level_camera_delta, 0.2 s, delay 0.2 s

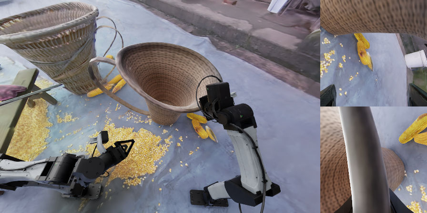R 223 473 406, 6 64 76, 39 69 -61, 24. L -122 532 226, 59 33 74, 54 -84 -5, 70. Camera 900, 2 77 63, 100 -2 0

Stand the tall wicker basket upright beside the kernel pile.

R468502510497499502476 L500500500500500500501
